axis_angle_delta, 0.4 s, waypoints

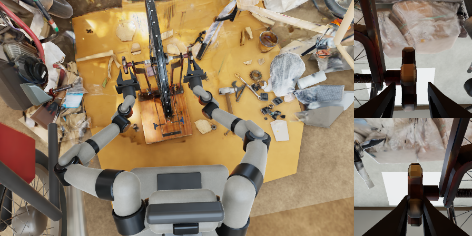R 644 -65 357, 98 16 13, -16 99 0, 16. L 592 233 361, 98 19 2, -19 98 0, 38. Camera 23 24 1359, 32 -2 -95, -2 -100 1

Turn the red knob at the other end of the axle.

right position: -0.2 0.2 0.4; rotation: -0.14 0.95 0.28 3.8; gripper: 1.0
left position: 0.0 -0.2 0.0; rotation: -0.77 0.11 -0.63 1.0; gripper: 3.8
